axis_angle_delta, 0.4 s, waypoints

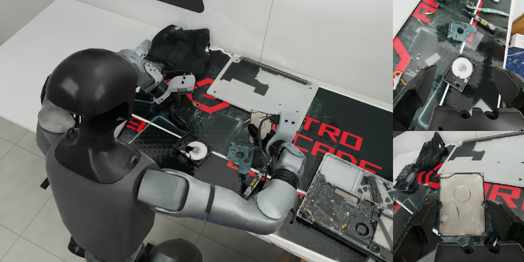R 355 -217 93, 65 60 -47, 44 -80 -41, 71. L 276 -29 124, 7 -70 -71, -93 -30 21, 81. Camera -205 -305 864, 50 26 -82, 47 -88 0

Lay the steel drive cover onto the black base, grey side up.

right position: -0.2 1.5 3.4; rotation: 0.75 -0.62 0.24 10.2; gripper: 6.1
left position: 0.4 0.4 2.0; rotation: -0.99 0.10 0.10 8.1; gripper: 8.2
